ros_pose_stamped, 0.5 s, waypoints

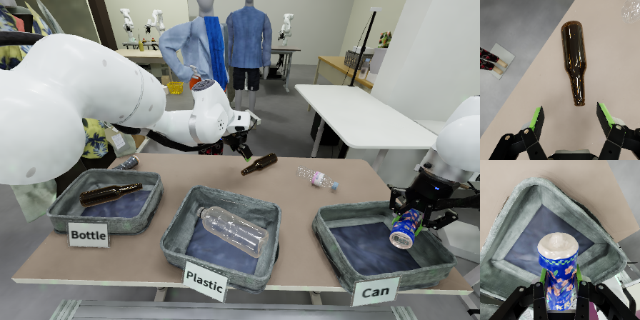R 327 -454 112, -12 11 -99, -64 -77 -1, 43. L 662 -6 107, 33 -34 -88, -77 -63 -5, 84. Camera -37 5 575, 82 -1 -58, 1 -100 3
right_pose: {position: {x: 0.3271, y: -0.4541, z: 0.1116}, orientation: {x: -0.937, y: 0.339, z: 0.077, w: 0.033}}
right_gripper: {position: 0.0433}
left_pose: {position: {x: 0.6621, y: -0.0063, z: 0.1067}, orientation: {x: 0.874, y: -0.420, z: 0.231, w: 0.085}}
left_gripper: {position: 0.0835}

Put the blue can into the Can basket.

right_pose: {position: {x: 0.3265, y: -0.4553, z: 0.1132}, orientation: {x: -0.937, y: 0.339, z: 0.079, w: 0.033}}
right_gripper: {position: 0.0032}
left_pose: {position: {x: 0.6901, y: -0.0752, z: 0.1043}, orientation: {x: 0.874, y: -0.413, z: 0.239, w: 0.087}}
left_gripper: {position: 0.0839}
